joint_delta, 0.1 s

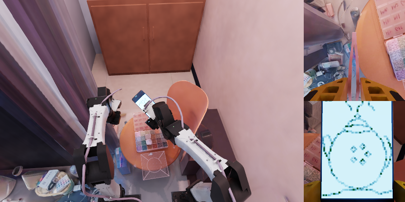R joints 28 75 59 -21 12 -25, 364 -21 229, 79 20 -59, 52 -73 44, 75. L joints 6 96 89 -67 5 18, 364 202 186, 29 -5 -96, -23 -97 -2, 12. Camera -111 17 894, 65 -3 -76, -6 -100 -2

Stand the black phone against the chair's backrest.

R476478561524487413459 L476530452546496505496
